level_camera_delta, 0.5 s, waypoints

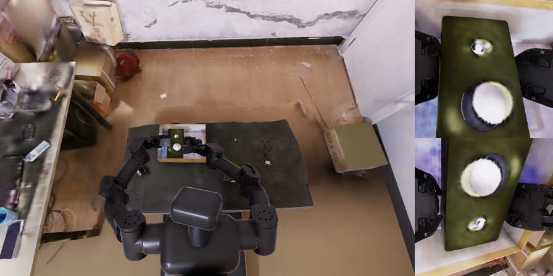R -138 1376 488, -56 68 48, 7 -54 84, 0. L -271 1369 491, 28 88 37, 0 39 -92, 0. Camera 1437, 1 94 35, 100 -1 0

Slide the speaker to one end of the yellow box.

R504499498500499500500 L495499500500500500500
